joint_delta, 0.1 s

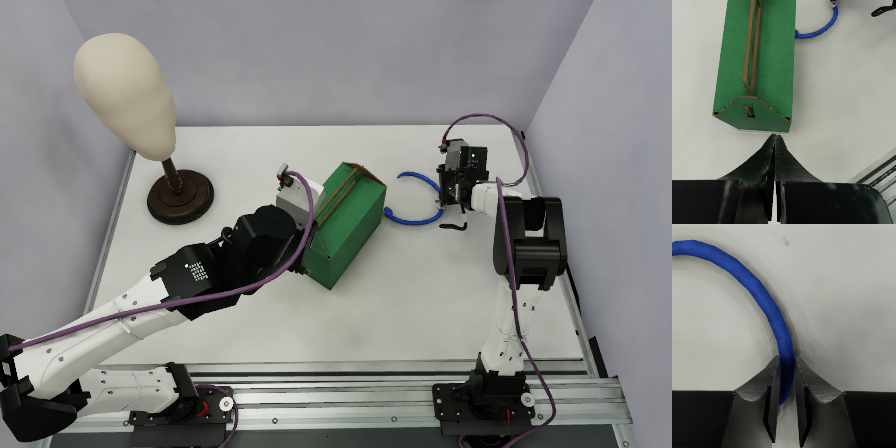R joints -2 122 76 0 -7 -7, 521 -301 19, 70 10 -71, 15 -99 0, 12. L joints -60 67 72 -35 -24 -13, 227 42 297, 75 -47 -46, -53 -85 -1, 0. Camera -154 3 952, 53 -1 -85, -1 -100 1

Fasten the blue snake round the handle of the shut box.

R500500514487499501488
